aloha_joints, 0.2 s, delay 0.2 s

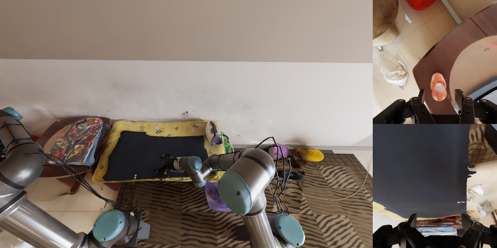R joints 132 -53 115 -204 -63 -19, 341 253 157, 21 81 -55, -97 25 0, 87. L joints 144 -48 50 -92 -90 179, 345 1107 273, 0 0 -100, 82 -57 0, 62. Camera -49 54 1049, 64 1 -77, 2 -100 0
[2.516, -0.844, 0.870, -1.599, -1.569, 3.130, 0.71, 2.307, -0.921, 2.001, -3.561, -1.098, -0.338, 1.00]

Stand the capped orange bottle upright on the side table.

[2.516, -0.842, 0.782, -1.513, -1.569, 3.130, 0.71, 2.307, -0.921, 2.001, -3.561, -1.098, -0.338, 1.00]
